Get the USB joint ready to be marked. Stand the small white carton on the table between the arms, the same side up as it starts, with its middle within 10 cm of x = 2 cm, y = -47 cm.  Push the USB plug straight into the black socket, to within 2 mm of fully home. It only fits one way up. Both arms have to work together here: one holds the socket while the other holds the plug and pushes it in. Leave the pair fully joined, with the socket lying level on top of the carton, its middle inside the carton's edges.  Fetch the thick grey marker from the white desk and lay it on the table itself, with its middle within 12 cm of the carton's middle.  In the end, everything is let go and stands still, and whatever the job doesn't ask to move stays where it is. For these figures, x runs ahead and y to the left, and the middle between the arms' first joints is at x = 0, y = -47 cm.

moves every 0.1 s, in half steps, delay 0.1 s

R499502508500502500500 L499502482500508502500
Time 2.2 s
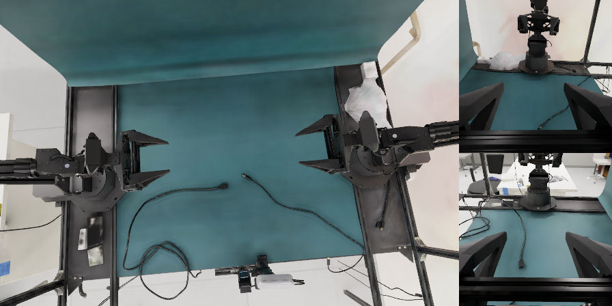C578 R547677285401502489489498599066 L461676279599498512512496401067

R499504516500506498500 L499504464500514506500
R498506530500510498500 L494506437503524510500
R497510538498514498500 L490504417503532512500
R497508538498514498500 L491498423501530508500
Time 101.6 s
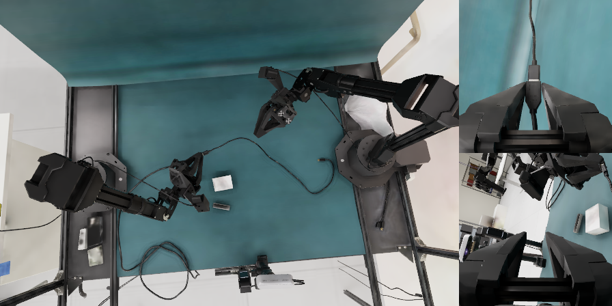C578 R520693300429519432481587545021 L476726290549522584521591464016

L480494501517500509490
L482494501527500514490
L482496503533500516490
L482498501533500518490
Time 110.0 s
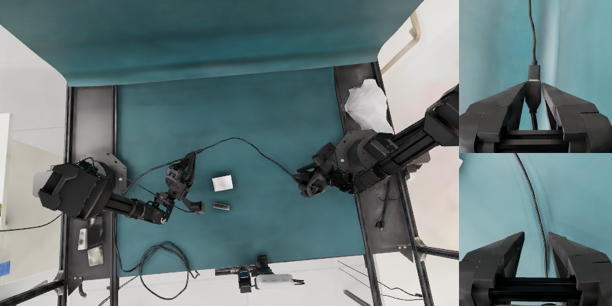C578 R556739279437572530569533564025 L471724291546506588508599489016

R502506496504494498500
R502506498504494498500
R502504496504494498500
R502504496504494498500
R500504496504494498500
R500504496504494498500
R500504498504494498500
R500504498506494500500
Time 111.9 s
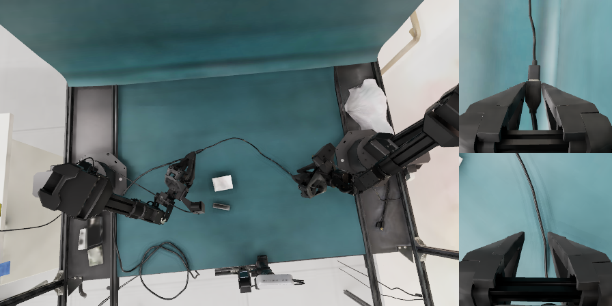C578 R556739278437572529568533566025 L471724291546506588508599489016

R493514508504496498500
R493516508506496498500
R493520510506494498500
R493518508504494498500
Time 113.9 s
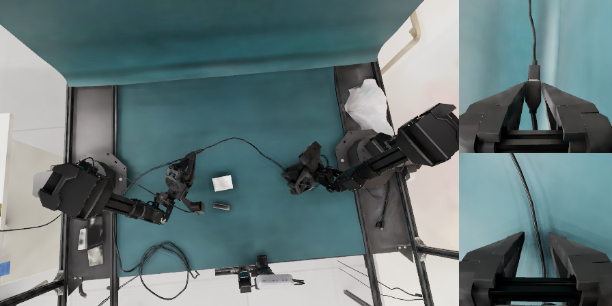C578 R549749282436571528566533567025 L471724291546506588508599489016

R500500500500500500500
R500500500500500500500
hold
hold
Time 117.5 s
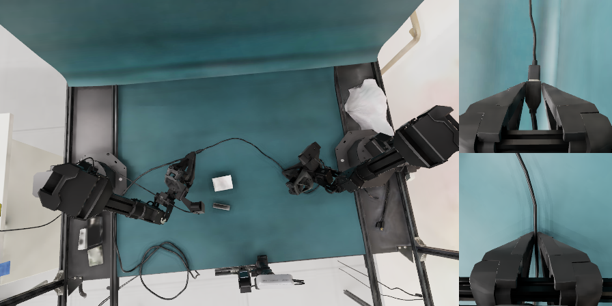C578 R548749282435571528566534567001 L471724291546506588508599489016

R502500500507500492499
R498498498513500485499
R494494494520500479499
R495494492522500475499
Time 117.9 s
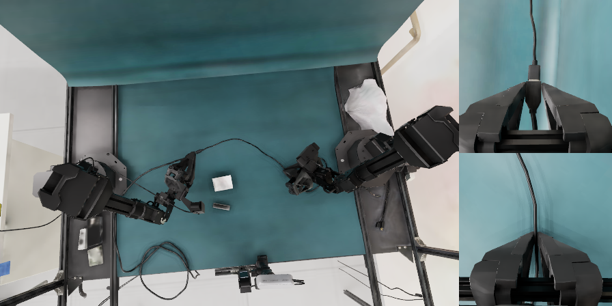C578 R549749283442573535568520571001 L471724291546506588508599489016

R497494490524502476499
R497494492524502474499
R497492492524502474499
R495492490526502474499
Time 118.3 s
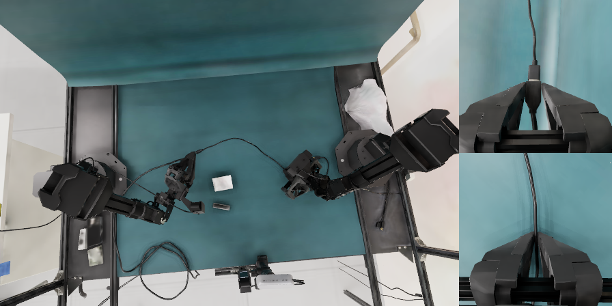C578 R549749283454575547568495573001 L471724291546506588508599489016

R495494490526502474499
R495492490526502474499
R495490490526502476499
R493488489526502476499
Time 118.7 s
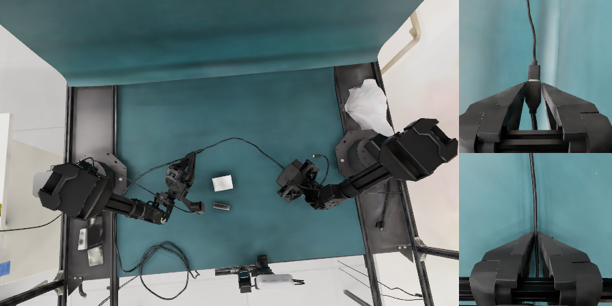C578 R549748283468572561564469570001 L471724291546506588508599489016

R493484487528502476499
R495482490528502476499
R495480488528500476499
R493480489526500476499
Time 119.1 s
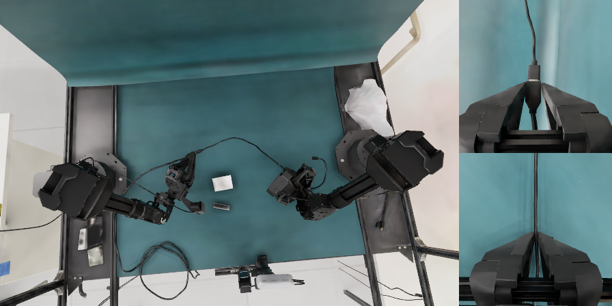C578 R549746283481564575556445562001 L471724291546506588508599489016

R493480489526502476499
R493480489528502476499
R493478489528500476499
R493480487528500478499
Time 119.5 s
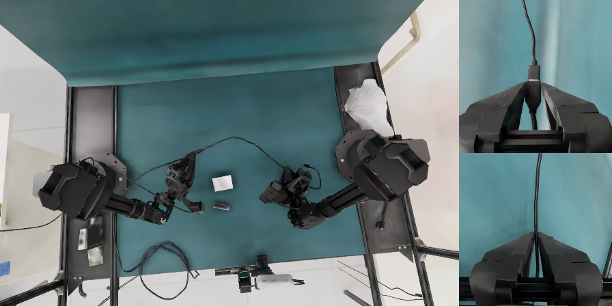C578 R549744283492551585543425549001 L471724291546506588508599489016

R493480487526500480499
R493484489519500485499
R493486489513500491499
R493490489
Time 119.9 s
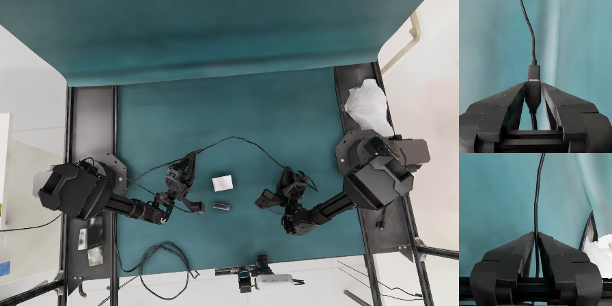C578 R549742283498539592532413538001 L471724291546506588508599489016

R493494489
R495496492
R493496491498500506499
R493494491
R493496491498500506499
R495496492
R495496492
R493496491
R493496491
R493496491498498506499
R493496491498500506499
R493496491
R495496492
R495496492498500506499
R493496491498498506499
R495496492
R495496492
R493496491498498506499
R493496491498500506499
R493496491498500506499
R495496492
R495496492
R493494491498498506499
R493494491498500506499
R493494491498500506514
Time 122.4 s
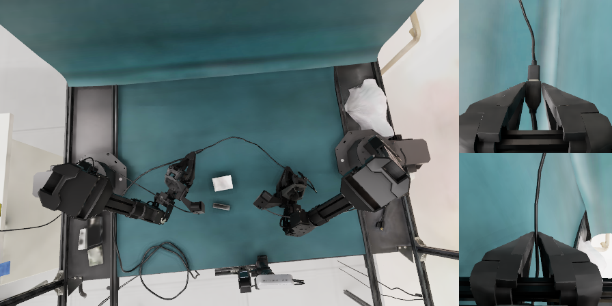C578 R549742283499538593532412536001 L471724291546506588508599489016

R493494491498498506507
R493494491498498506511
R493492491498500506507
R489492489498500506514
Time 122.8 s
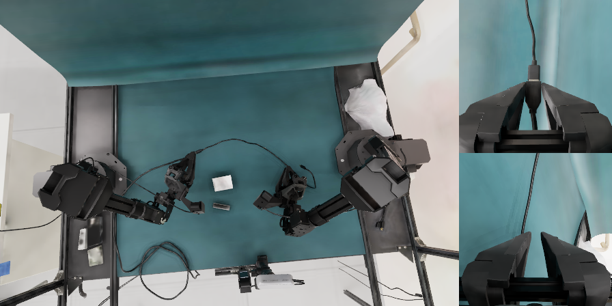C578 R549741283499538593532412536015 L471724291546506588508599489016

R483490485496500506510
R468488478496500506506
R454486471
R444482468498498506500
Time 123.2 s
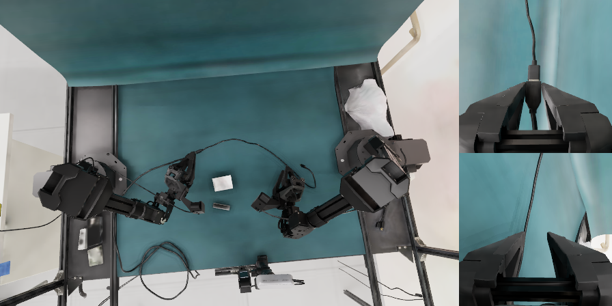C578 R545740280498538592531412537025 L471724291546506588508599489016

R438478468497498508500
R428464475491492513500
R419450480487488519500
R419442482480480527500
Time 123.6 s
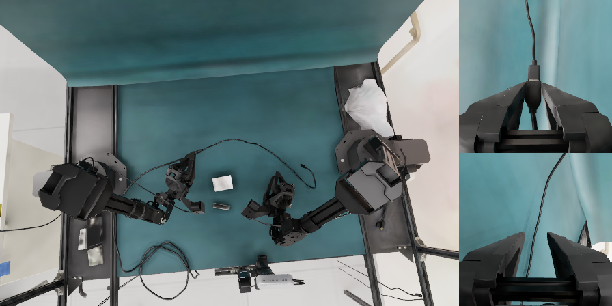C578 R535737276493540591530414540025 L471724291546506588508599489016

R423434482474476532500
R447442480472474534500
R469456482472474534500
R485468481472472534500
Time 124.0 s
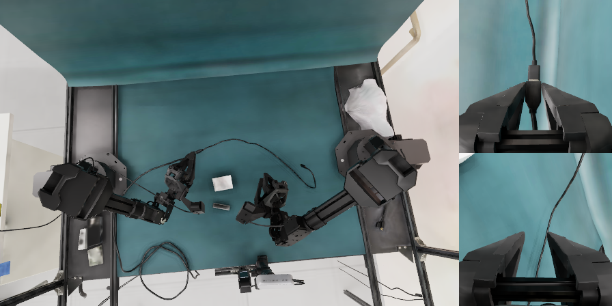C578 R526730274474549583535425556025 L471724291546506588508599489016

R494472477472472534500
R496472472470470532506
R498472472470470532506
R496474472472470532505
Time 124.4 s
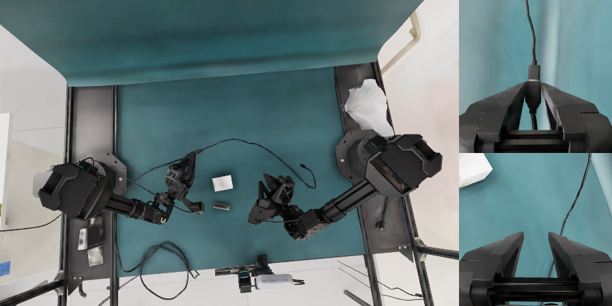C578 R526728271452555569536441572030 L471724291546506588508599489016

R498474474472470532500
R498476472472470530500
R498474472472470530500
R498476472472470528500
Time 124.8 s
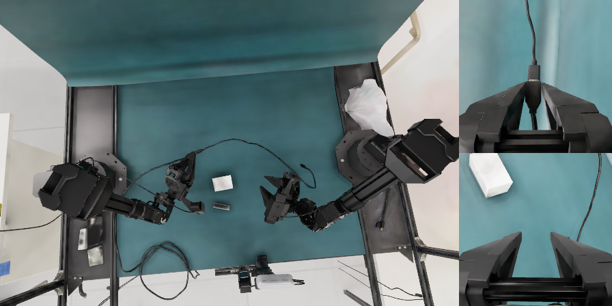C578 R527725268433554551532458585032 L471724291546506588508599489016

R500476470472468528500
R502476472472470528500
R502476470474468528500
R502478472474470526506
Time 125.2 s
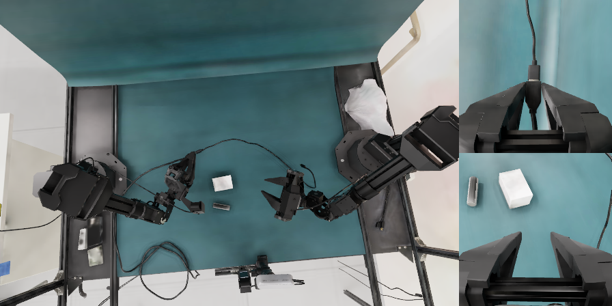C578 R528723264418548531522476595032 L471724291546506588508599489016

R502478472476470526506
R501484480483478519500
R501484482483480519500
R501480482480478521500
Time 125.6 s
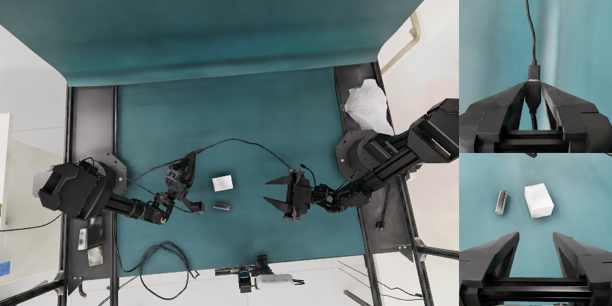C578 R529721260409540513510489599037 L471724291546506588508599489016

R501482486483480519500
R499484492487486513500
R496486496493492510500
R496488498496496506500
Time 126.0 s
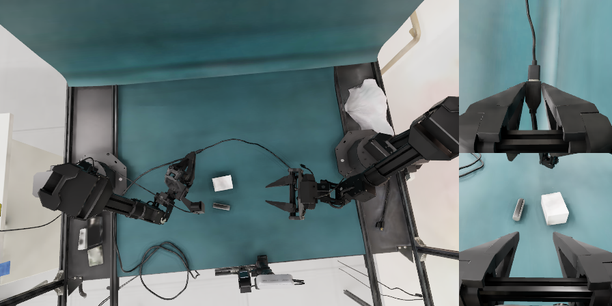C578 R530720258406534501500497600037 L471724291546506588508599489016

R496490500
R496490504
R498490502
R498492504
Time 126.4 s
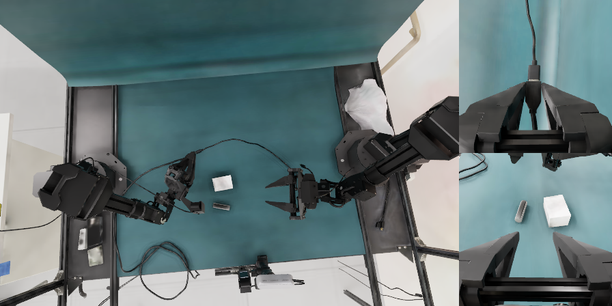C578 R530720258406533500499497600037 L471724291546506588508599489016

R498492502
R498492502
R498492502
R498492502
R498492502
R498490502
R498494502
R498496500
hold
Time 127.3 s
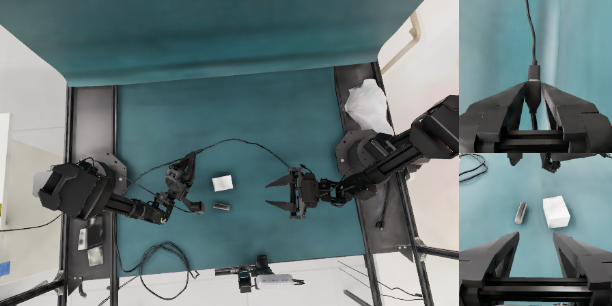C578 R530719259405533500500498600037 L471724291546506588508599489016

hold
R499492488498502500500
R498484476498504498500
R496468446498504498500
R495456423496504498500
R497460426496502498500
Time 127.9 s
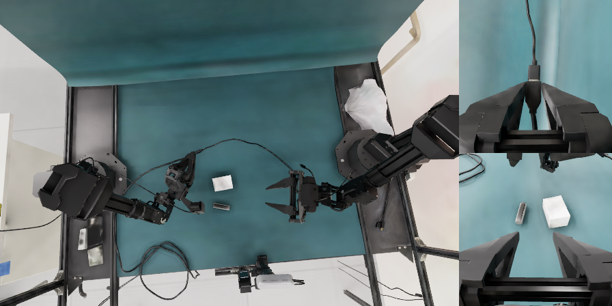C578 R529716253406535504504497600037 L471724291546506588508599489016

R497462434494502498500
R496466444496504498500
R498470448
R499476454496502498500
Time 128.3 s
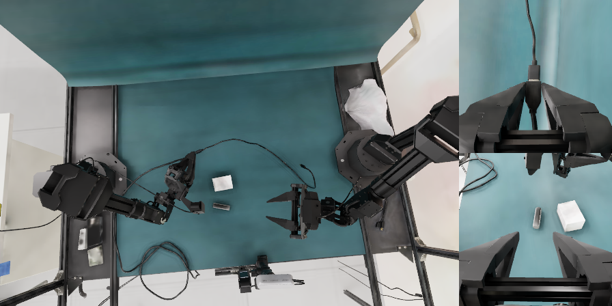C578 R529710245407537506506498600037 L471724291546506588508599489016

R497482460
R498486466
R498486470
R498486470500498500500
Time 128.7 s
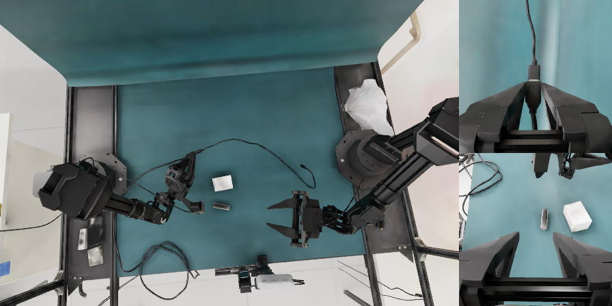C578 R529708241408538507507499600037 L471724291546506588508599489016

R498488470
R498486470500500500500
R498486470
R500490474
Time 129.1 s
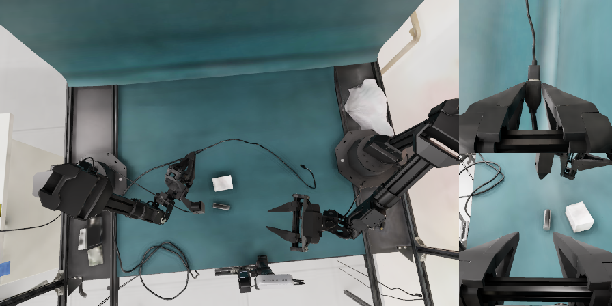C578 R529707239408539509509499600037 L471724291546506588508599489016

R500492478
R497492482
R499494484
R499494484
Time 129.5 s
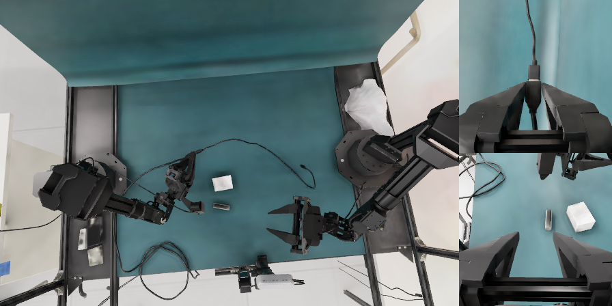C578 R529707238408539509509499600037 L471724291546506588508599489016

R499494484
R499494484
R499494484
R499496484
R499494486
R499496490
R498496494
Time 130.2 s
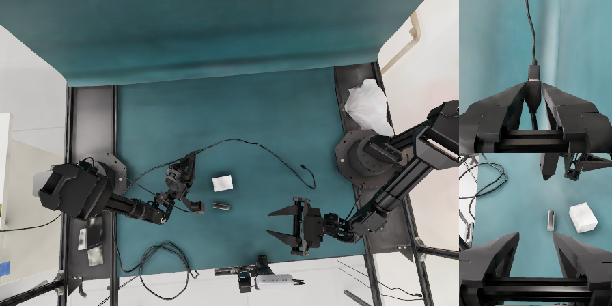C578 R529706237408539508508499600037 L471724291546506588508599489016

R498496494
R498498496
R498498496
R498498496
R498496494
R498496494
R498498496
R500498496
R500498494
R500498496
R500498496
R500498496
R500498494
R500498496 L504500496502502500490
R500498496 L508498495504506500490
R500498496 L517500487506514502490
L523500484510520505490
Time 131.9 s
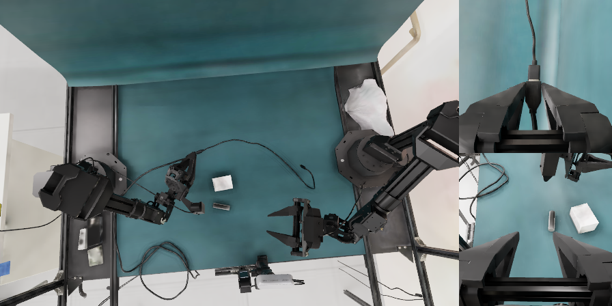C578 R529706237408538508508499600037 L473723290549505587507599490016

L527500480512522505490
L530500478512524505490
L536500476506520504490
L542502475500516502490
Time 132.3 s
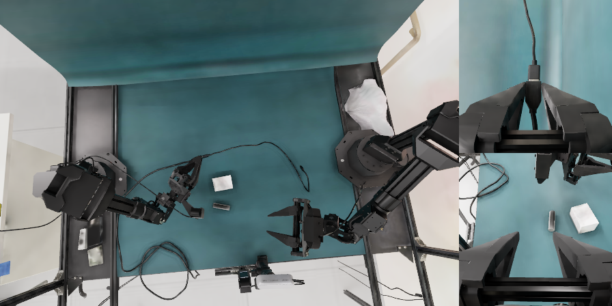C578 R529706237408538508508499600037 L478723287561501580504600495016

L548504473492512499490
L550502473488508497490
L542500479488504495490
L535500482490502495490
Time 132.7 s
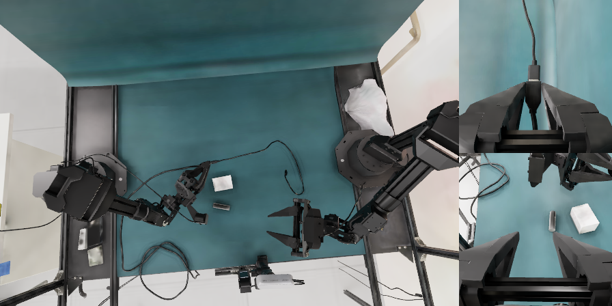C578 R529706236408538507508499600037 L485724282565505576504599490016

L533500484490500497490
L531500486490500497490
L525500488492500497490
L523498490494502496490
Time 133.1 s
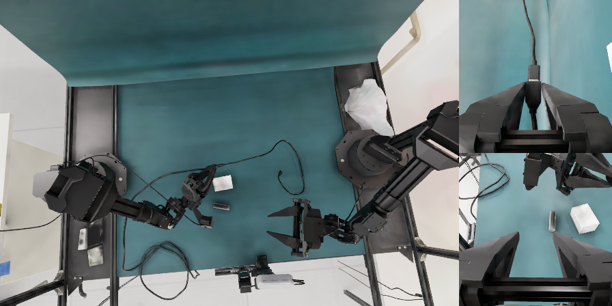C578 R529706236408538507508499600037 L489724280566508575505599485016

L519498493494500498490
L519498493494500498490
L521496491494500496490
L521496493494500496490
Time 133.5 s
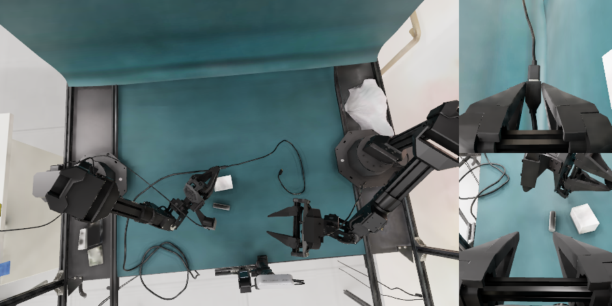C578 R529706236408538507508499600037 L491724279566509574505598483016

L516498495
L510496497
L508496499
L508496499
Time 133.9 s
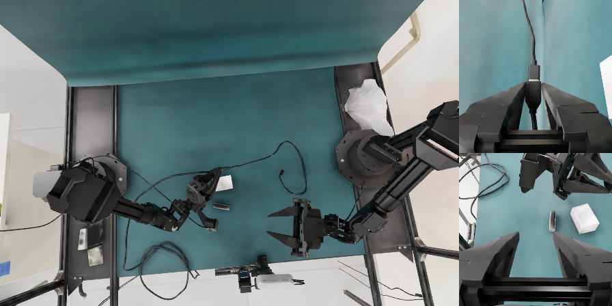C578 R529706236408538507508499600037 L493725278567510574506598482016

L508496499
L508496499
L508496501
L508496501
L504496500
L504496500
L504498502
L504498502
L504498500
L504498502
L504496500
L504496500
L504496502
L504496500
L504496502
L504496500
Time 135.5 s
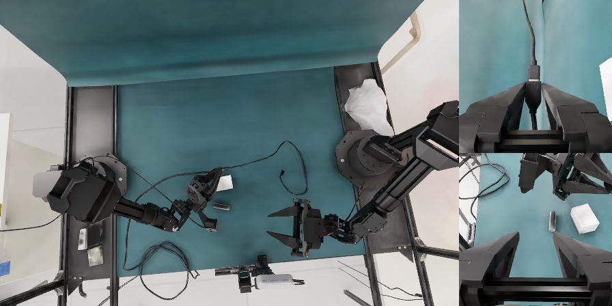C578 R529706236408538507508499600037 L493724278567510574506598481016

hold
hold
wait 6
L502500498494502500490
L502502500490502499490
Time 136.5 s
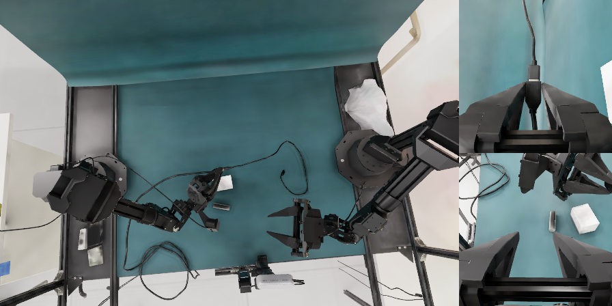C578 R529706236408538507508499600037 L494725278567511574506598480016

L506504496478504496490
L509506493468506494490
L509506491461508491490
L509508491459508491490
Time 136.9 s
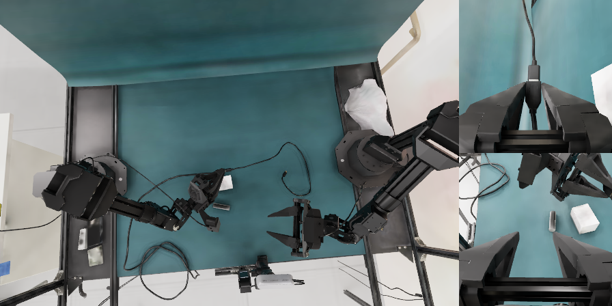C578 R529706236408538507508499600037 L496726277569520569509593464016

L507510490460508493490
L507512490460508495490
L507512490458510493490
L505512492458510493490
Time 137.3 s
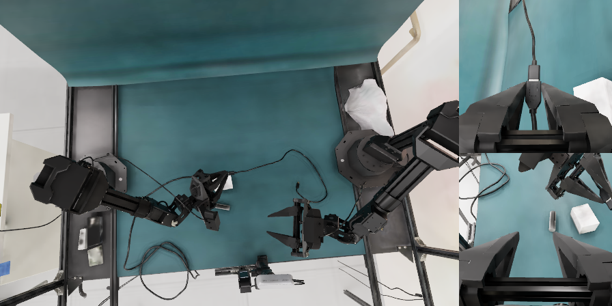C578 R529706236408538507508499600037 L498727275574533559512579440016

L505514490460510495490
L505514490460508495490
L507518490460508497490
L505520492460508497490
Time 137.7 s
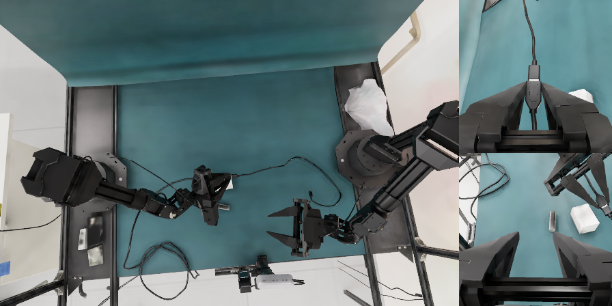C578 R529706236408538507508499600037 L500729273578543545512561421016

L504524494460508499490
L504526494462508499490
L504526494462510499490
L504526494462510501490
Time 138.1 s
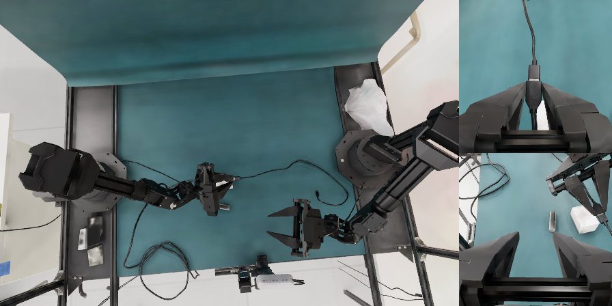C578 R529706236408538507508499600037 L503733272581550530511537408016

L502528494462510501490
L502528494464510501490
L496530494468504502490
L490534495472500502490
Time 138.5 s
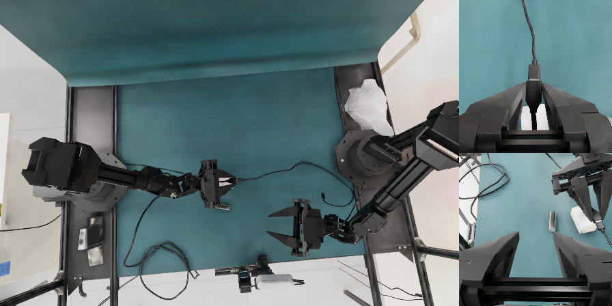C578 R529706236408538507508499600037 L505735271583554515510512401016

L482536495482492503490
L478534496490488503490
L478530496492486503490
L480528493494490504490
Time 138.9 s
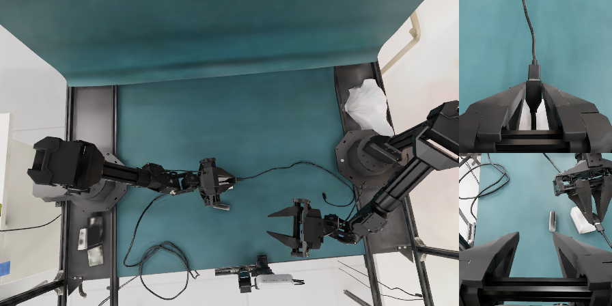C578 R529706236408538507507499600037 L503739272583554515517502402016

L482528493498494504490
L484528493
L486524493500498504490
L486524493
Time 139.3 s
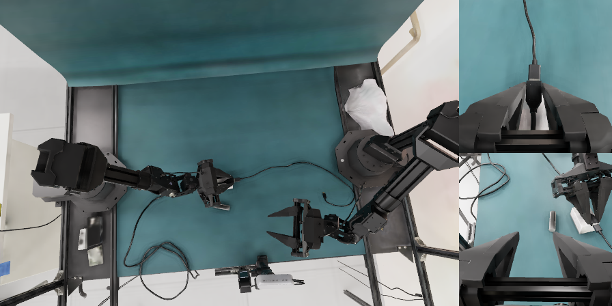C578 R529706236408538507507499600037 L502741272582555518521500402016

L489522491
L489518491
L489518491
L489516491
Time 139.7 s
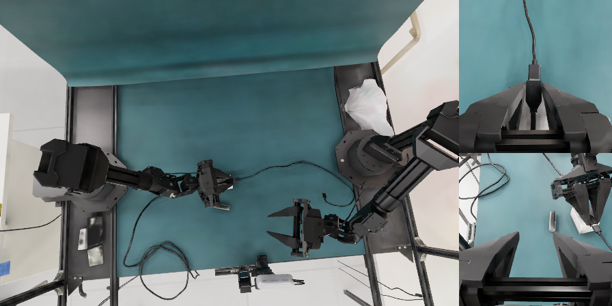C578 R529706236408538507507499600038 L502741272582555518522500402016

L489514491
L489514491
L489514491
L489514491
L489514491
L490514493
L496508498
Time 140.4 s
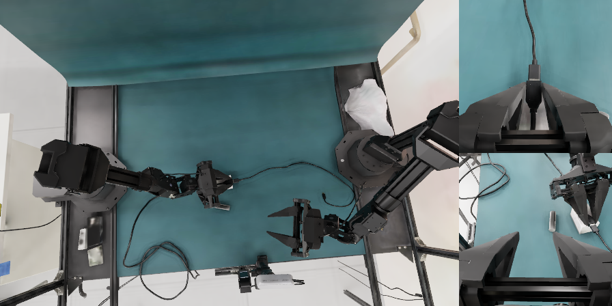C578 R529706236408538507507499600038 L501743271581555518521500402016

L496506500
L496506500
L496506500
L496506500
L498504500
L496506500
L498504500
hold
L498504500
L498504500
hold
hold
hold
L498504500
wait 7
L500500500500498500514
hold
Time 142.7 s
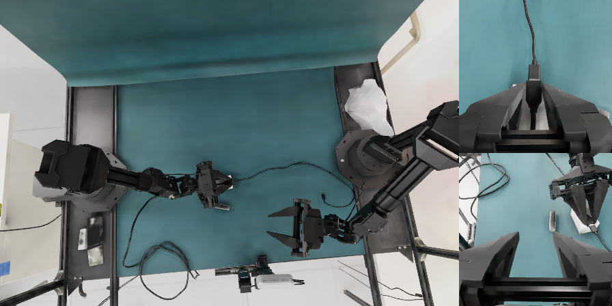C578 R529706236408538507507499600038 L501743271581556517521500402017

hold
L500500506500498500492
L499498508
L500496506500498500504
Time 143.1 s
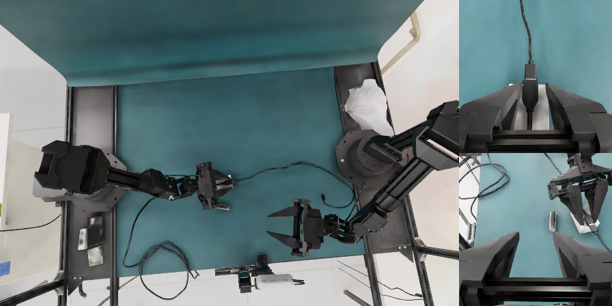C578 R529706236408538507507499600038 L501743271581556518521500402021

L500496502500500500512
L502492502500500498509
L502494506
L501494508
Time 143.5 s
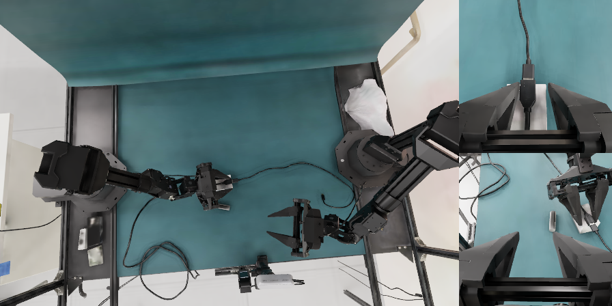C578 R529706236408538507507499600038 L501743270581556517520501402031

L501494508
L501494508
L501494508
L501494508
L502494506
L501494508
L502494506
L502494506
L502496506
L502496506
L502496506
L502494506
L502496506
L502496504
L500496502
L502496502
L502496502
L502496502
L502496502
L502496502
L502496502
L502496502
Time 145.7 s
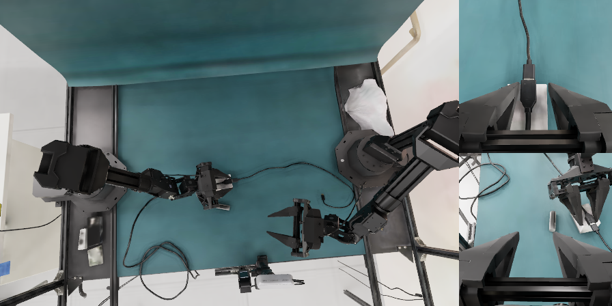C578 R529706236408538507507499600038 L501743270581556517520501402031

hold
L500496498
hold
hold
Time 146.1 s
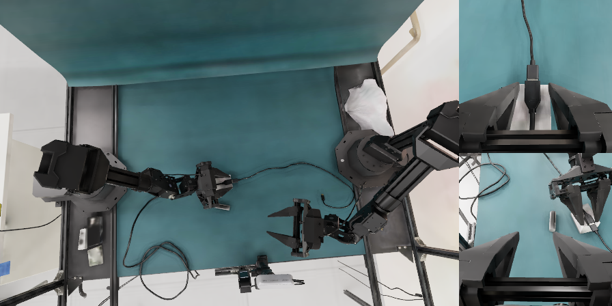C578 R529706236408538507507499600038 L501743271581556518521501402032

L502496498
L502496498
L500488496
L500478498
L496460496
L492448493
L469446492501502492505
